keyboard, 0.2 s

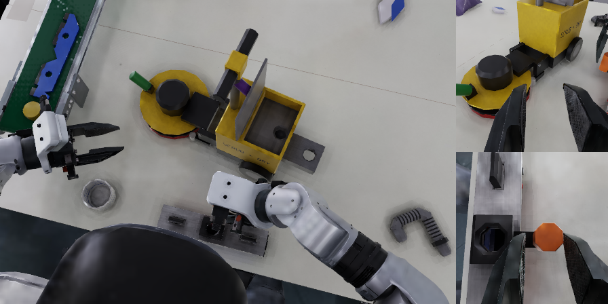R -12 705 113, -64 76 15, 25 3 97, 28. L -177 634 206, 93 26 27, 28 -1 -96, 30. Camera 761, 0 96 28, 100 0 0

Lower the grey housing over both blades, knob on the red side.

R> d1 f2 z6
